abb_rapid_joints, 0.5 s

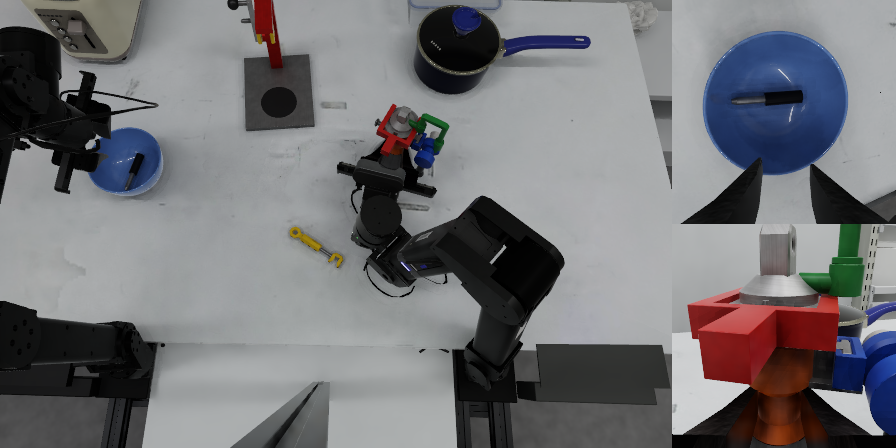R joints 46 108 32 83 62 -7, 368 -144 84, 96 -28 0, -28 -96 1, 26. L joints 6 87 84 -72 0 -74, 318 328 152, 25 3 -97, 95 -19 24, 27. Camera -10 -33 769, 31 -1 -95, 1 -100 1
T_ROB_R: MoveAbsJ [46.1,107.7,32.3,82.5,62.3,-7.3], vmax, fine, tool0;
T_ROB_R: g_MoveTo 25.8;
T_ROB_L: MoveAbsJ [6.4,86.7,84.3,-72.0,-0.2,-74.1], vmax, fine, tool0;
T_ROB_L: g_MoveTo 26.5;

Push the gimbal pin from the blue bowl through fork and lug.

T_ROB_R: MoveAbsJ [46.4,101.3,33.7,75.7,62.9,-8.0], vmax, fine, tool0;
T_ROB_R: g_MoveTo 0.0;
T_ROB_L: MoveAbsJ [5.6,99.2,91.8,-77.0,-2.5,-120.2], vmax, fine, tool0;
T_ROB_L: g_MoveTo 26.3;
